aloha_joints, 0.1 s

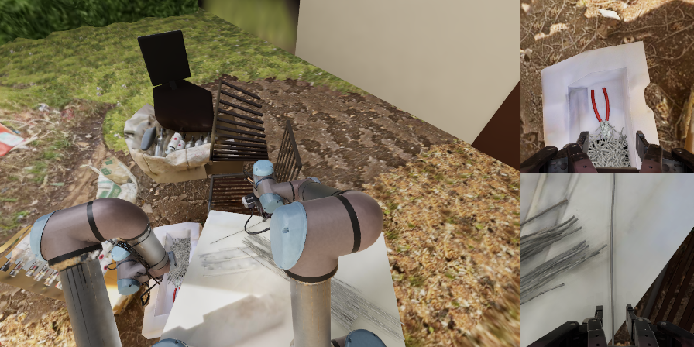R joints 100 -64 104 -129 -90 76, 552 -14 37, 0 0 -100, 91 42 0, 30. L joints 112 -35 119 -174 -97 27, 408 523 -249, 4 -12 -99, 7 99 -12, 61. Camera -106 20 974, 71 -2 -71, -4 -100 -1
[1.953, -0.603, 2.085, -3.036, -1.688, 0.465, 0.70, 1.748, -1.126, 1.814, -2.258, -1.562, 1.327, 0.34]

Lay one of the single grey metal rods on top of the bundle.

[1.957, -0.614, 2.091, -3.029, -1.689, 0.469, 1.00, 1.750, -1.121, 1.817, -2.263, -1.562, 1.329, 0.35]
